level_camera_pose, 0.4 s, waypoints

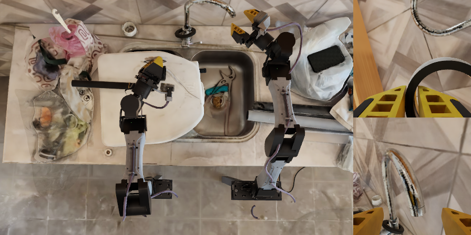R 220 1018 490, -72 0 70, 70 -1 72, 59. L -61 986 333, 49 -15 86, -30 90 33, 10. Camera 1343, 0 99 14, 100 0 0
R555754372428500570570499572059 L485747333549485586470590533010

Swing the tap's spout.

R546755377430501571571500570060 L488753328545509589515597482000
